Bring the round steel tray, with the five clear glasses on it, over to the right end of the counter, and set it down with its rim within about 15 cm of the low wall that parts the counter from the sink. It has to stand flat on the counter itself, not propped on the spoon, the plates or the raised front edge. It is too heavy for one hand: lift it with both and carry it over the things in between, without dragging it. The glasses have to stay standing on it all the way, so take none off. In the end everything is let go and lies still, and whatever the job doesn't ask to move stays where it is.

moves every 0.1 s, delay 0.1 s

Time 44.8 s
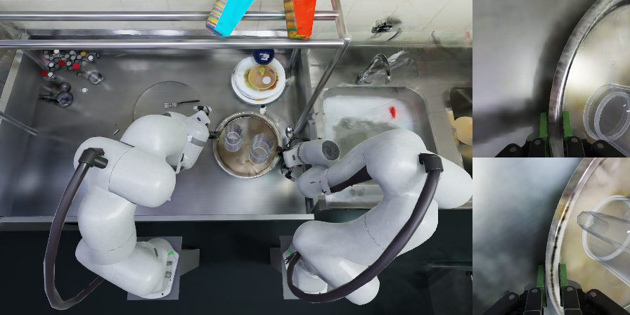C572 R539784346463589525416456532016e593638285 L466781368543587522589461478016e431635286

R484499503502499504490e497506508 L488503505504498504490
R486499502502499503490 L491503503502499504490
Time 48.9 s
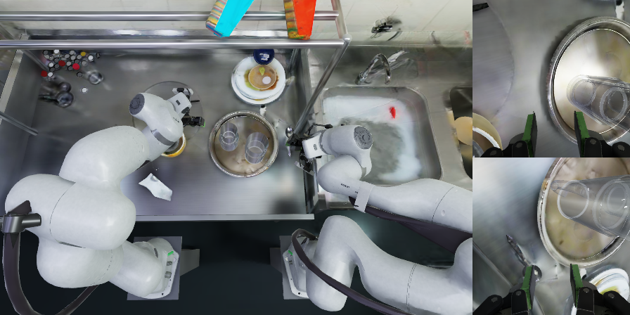C572 R548749344459587526417452530043e622642235 L451746368539588525591465478044e417619262

hold
hold
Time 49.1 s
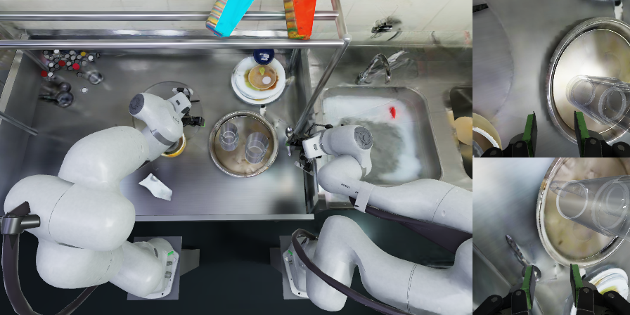C572 R548748344459587526417452530043e623642235 L451746368540588525591465478044e417619262

hold
hold
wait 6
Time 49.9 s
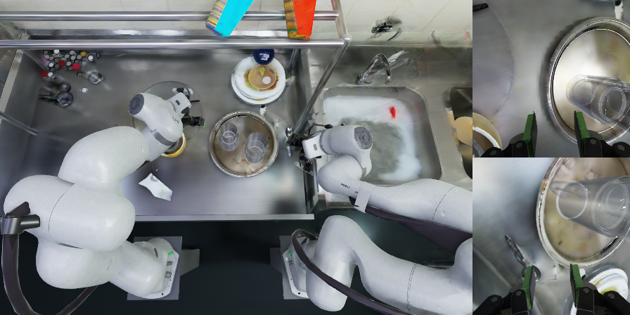C572 R547748344458587526417452530043e623642235 L451746368540588525591465478044e417619261

R502501501
R502501501
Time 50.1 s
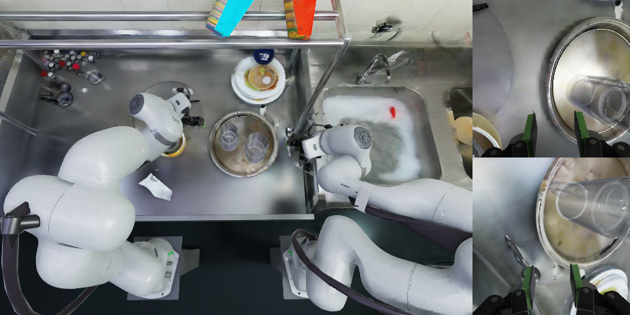C572 R547749344458587526417452529043e623642236 L451746368540588525591465478044e417619261

R502500501
R502500501
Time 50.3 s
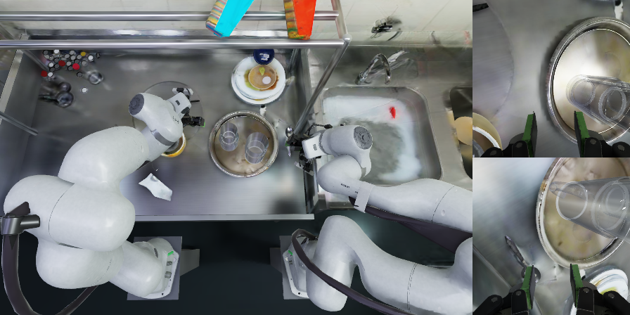C572 R547749344458587525417452530043e623642236 L451746368540588525591465478044e417619261

done
